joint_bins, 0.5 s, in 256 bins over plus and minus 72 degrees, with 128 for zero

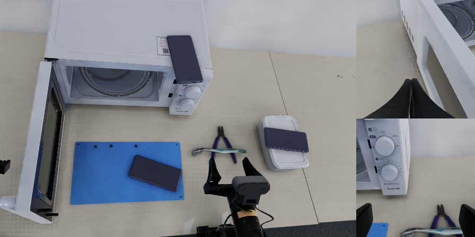R joints 0 -1 1 -1 19 4, 182 -305 196, 96 0 -28, -2 -100 -5, 90. L joints -8 39 -32 -14 32 20, 236 241 276, 80 -23 -56, -32 -94 -8, 0. Camera -5 -10 867, 41 -22 -88, -8 -98 21

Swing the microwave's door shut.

128 128 128 128 128 128 227 104 137 123 140 141 109 0
